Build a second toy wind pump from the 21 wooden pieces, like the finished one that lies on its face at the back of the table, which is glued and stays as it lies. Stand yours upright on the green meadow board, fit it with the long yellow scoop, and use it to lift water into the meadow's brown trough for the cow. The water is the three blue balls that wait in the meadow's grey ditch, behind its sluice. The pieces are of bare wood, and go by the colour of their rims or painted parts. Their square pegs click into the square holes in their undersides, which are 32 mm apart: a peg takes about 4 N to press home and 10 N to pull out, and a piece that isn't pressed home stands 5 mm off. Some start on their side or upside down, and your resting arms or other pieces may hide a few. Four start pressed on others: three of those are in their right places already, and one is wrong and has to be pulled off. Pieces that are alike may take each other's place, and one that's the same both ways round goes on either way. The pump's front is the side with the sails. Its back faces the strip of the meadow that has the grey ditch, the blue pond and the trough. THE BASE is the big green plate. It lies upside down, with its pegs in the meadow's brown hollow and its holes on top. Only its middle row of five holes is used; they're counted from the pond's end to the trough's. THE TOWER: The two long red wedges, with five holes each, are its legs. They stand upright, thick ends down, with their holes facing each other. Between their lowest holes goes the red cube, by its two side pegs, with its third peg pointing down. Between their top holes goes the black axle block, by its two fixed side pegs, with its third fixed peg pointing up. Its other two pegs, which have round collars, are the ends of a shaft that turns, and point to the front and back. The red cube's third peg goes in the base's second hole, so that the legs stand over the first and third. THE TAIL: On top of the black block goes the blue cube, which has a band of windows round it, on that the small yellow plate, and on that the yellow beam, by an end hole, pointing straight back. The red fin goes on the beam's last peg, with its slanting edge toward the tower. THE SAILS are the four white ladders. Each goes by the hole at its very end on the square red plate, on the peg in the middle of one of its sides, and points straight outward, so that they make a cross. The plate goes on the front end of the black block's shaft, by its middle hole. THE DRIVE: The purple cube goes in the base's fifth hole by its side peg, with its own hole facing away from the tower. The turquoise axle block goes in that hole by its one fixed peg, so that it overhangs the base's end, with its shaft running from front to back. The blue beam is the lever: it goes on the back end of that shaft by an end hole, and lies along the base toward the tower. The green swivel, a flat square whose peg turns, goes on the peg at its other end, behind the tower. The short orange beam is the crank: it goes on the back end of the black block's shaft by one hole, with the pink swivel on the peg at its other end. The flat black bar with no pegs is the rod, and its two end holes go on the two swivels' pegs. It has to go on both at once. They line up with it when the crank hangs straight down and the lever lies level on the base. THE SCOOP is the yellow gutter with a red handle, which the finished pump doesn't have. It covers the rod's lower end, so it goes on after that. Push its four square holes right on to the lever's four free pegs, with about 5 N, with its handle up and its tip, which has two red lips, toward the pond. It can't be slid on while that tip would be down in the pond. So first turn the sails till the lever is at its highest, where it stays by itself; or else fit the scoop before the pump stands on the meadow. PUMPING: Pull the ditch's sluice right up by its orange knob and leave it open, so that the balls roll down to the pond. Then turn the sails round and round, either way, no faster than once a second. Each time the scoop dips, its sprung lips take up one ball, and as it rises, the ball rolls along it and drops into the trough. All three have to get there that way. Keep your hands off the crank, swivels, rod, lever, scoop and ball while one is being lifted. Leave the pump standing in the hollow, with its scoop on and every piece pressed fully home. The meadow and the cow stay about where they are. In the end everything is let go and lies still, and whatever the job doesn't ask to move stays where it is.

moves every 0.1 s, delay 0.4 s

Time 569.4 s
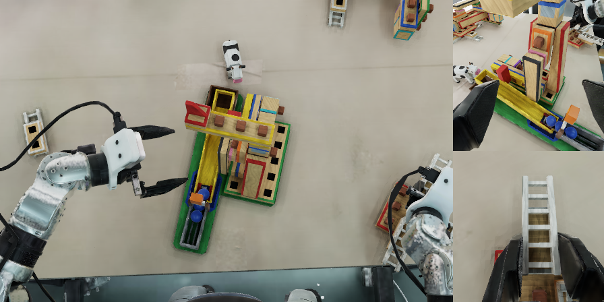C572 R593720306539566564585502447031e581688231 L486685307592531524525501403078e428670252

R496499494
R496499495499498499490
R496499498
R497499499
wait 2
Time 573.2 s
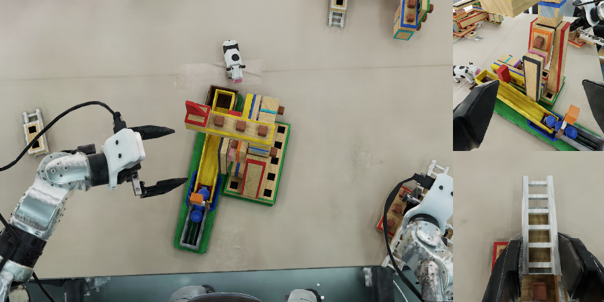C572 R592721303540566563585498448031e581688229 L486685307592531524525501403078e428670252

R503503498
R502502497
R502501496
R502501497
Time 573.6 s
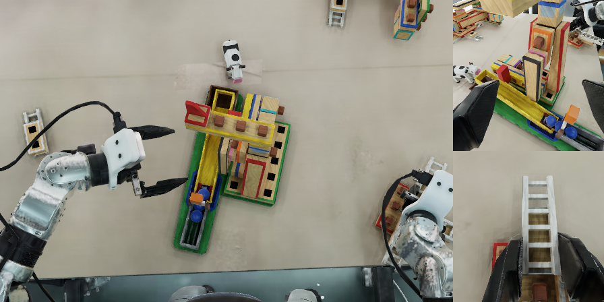C572 R592721304540566564586498448031e581689231 L486685307592531524525501403078e428670252

R501501498500500499490
R501501498
R501501498
R501501498
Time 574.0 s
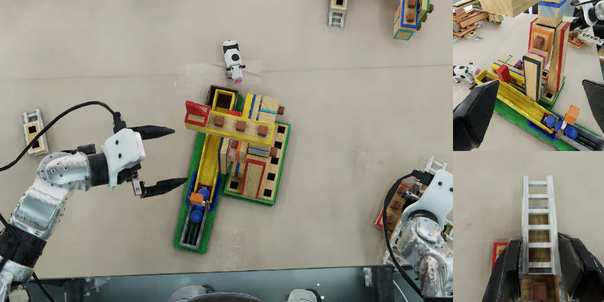C572 R592721305538566564586500449031e581689231 L486685307592531524525501403078e428670252

R501502498
R501502498
R501501498
R501501498
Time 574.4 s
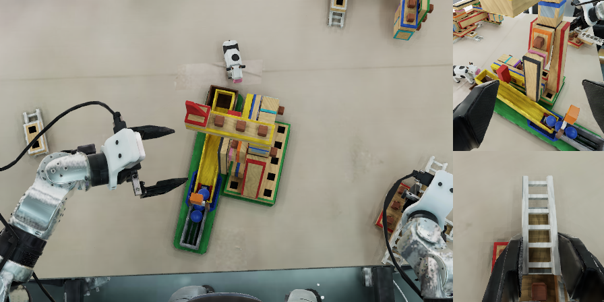C572 R592721304539566565586499449031e581689230 L486685307592531524525501403078e428670252

R500501499
R500501499
hold
R500503499
R500506499
R499508498498500500490
R499510497
R499509497
R499509497498500501490
R498511496497500502490
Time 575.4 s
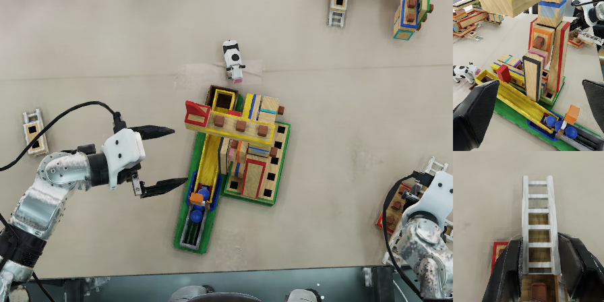C572 R592722304539565565586499449031e581689230 L486685307592531524525501403078e428670252

R498511496497500502490
R500500500500500500490
hold
hold
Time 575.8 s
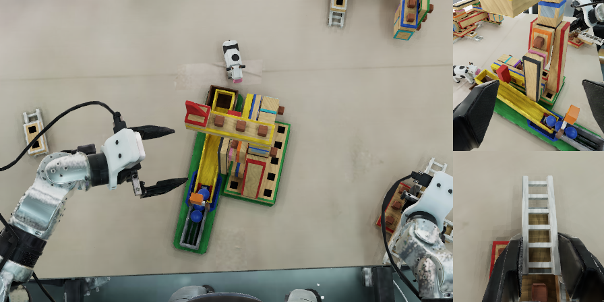C572 R592722304540565565586498449031e581689230 L486685307592531524525501403078e428670252

hold
R499504498498500501490
R498507497496499502490
R497509496494499502490
R497508496495499502490
R497508496496499502490
R497507496497499502490
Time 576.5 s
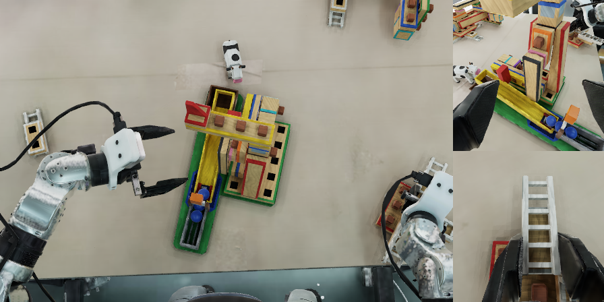C572 R592722304540565565586498449031e581689230 L486685307592531524525501403078e428670252

R497507497497499502490
R497507497497499502490
R497507497497499501490
R497507496
